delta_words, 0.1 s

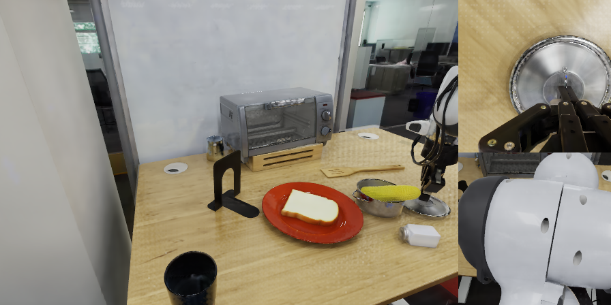R 527 400 556, 0 100 0, -48 0 -88, 3. Camera 433, -1 41 91, 100 3 0

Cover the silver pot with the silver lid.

R right 6 up 52 away 9 tipnear 3 cw 1 tipright 2 close 3
